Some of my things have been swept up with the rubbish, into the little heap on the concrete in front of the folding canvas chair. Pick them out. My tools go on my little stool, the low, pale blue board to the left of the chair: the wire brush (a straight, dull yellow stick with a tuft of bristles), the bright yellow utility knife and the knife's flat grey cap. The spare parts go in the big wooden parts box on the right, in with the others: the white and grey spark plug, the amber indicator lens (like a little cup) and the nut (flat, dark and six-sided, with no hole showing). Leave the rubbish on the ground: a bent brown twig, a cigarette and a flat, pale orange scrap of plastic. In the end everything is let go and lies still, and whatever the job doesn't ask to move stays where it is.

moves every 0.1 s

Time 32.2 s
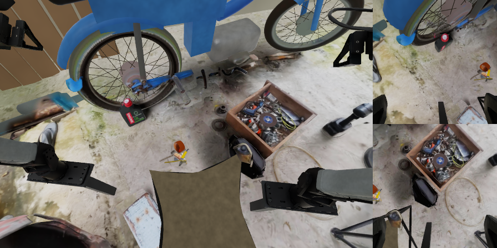C560 R601577335505590543599500488098 L379575362505589546599500490098

R490509502501498501494 L510510495502503500460
R480519504503497502494 L519519491504506500460
R469535509501495504500 L531534489504509500462
R463543511500495506500 L536542489504511500481
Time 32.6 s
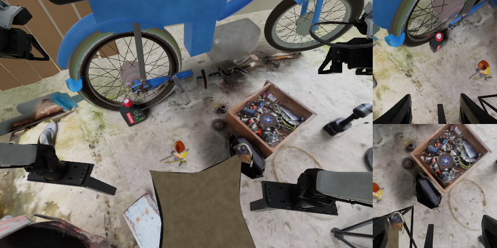C560 R595587339501590543600502494093 L387585360509588547598499482045

R459560517496495508500 L541555490502512500491
R457572520492496510500 L542562491500512501500
R454575519491496511500 L542563490500512501500
R453575518490497511500 L542562490500511501500
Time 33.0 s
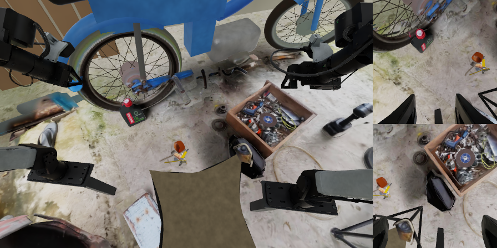C560 R582611347491592537600509501093 L402608357517588544594499465040

R452571515491497511500 L541567490498511502500
R451569516492497510500 L542573490496511503500
R451570514492497510500 L541576489495511503500
R452570513491498510500 L540575487495511503500
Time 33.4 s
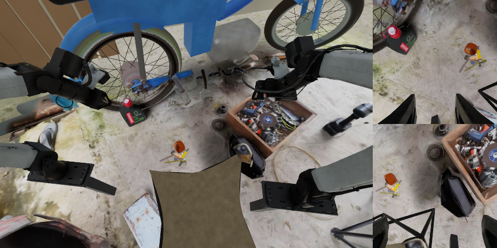C560 R567635355481593531598518506093 L418633354523589539587499450040

R452570512490498509500 L540570487497511503500
R452570513490498509500 L540569487498512503500
R452570512490499509500 L539570486498512503500
R452567516491499509500 L538571485498512503500
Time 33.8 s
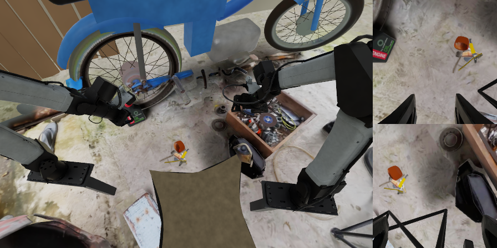C560 R553662358474595518597525506093 L433658350529590534578499437040

R453556522494500508500 L539570486498512503500
R454549525496500508500 L539569486498512503500
R459536524497500508500 L541567489499513503500
R464526523499500508500 L549562496501513501500
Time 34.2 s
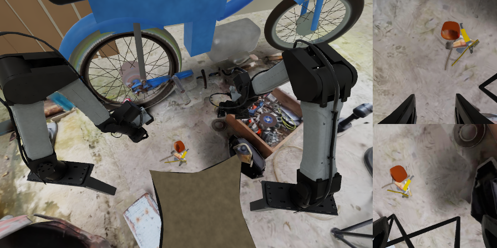C560 R542680364469594512595530505093 L445684343529592525568499426040

R475511518501500506500 L551556499503513499500
R483501513502500505500 L548552499503512498500
R489496509502500504500 L543541500503511498500
R490496509502500503500 L540532502503510497500
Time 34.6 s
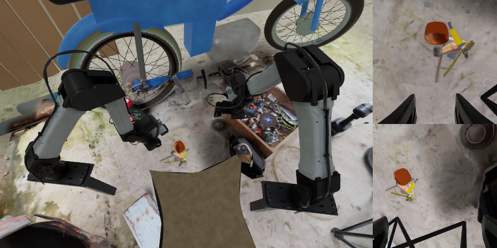C560 R539682365467594512594533504093 L457702341531592522559499419040

R491497508 L531516504503508497500
R491496509 L521505505503506497500
R492498506 L513499504503504498500
R495500502 L511499503502503498500
